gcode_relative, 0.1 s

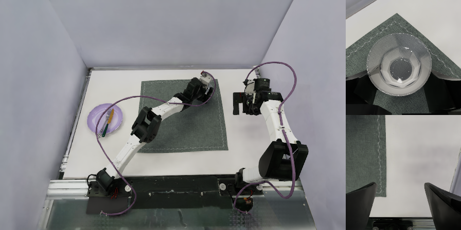R 329 -344 160, 49 1 -87, 2 -100 0, 91. L 531 -177 48, 68 -61 -41, -67 -75 1, 77. Camera -161 15 957, 51 -1 -86, -1 -100 0

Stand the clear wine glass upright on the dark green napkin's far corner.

T2 G91 G1 X0.0 Y0.0 Z0.0 A0.0 B0.0 C0.0 S69.5
